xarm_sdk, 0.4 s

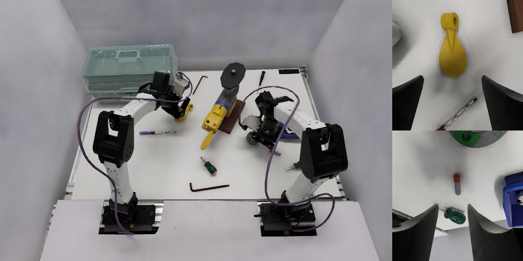R 263 -279 69, -3 -6 -100, 87 -50 0, 39. L 448 128 82, 45 -45 -77, -69 -72 1, 81. Camera -167 25 946, 50 2 -87, -1 -100 -2
right.set_servo_cartesian([263.2, -279.5, 69.5, 180.0, 4.0, 60.1])
right.set_gripper_position(412)
left.set_servo_cartesian([447.9, 127.6, 81.7, 179.0, -39.5, -42.9])
left.set_gripper_position(845)

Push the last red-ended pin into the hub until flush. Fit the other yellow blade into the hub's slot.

right.set_gripper_position(414)
left.set_servo_cartesian([443.5, 125.6, 72.4, 179.7, -38.8, -44.4])
left.set_gripper_position(847)
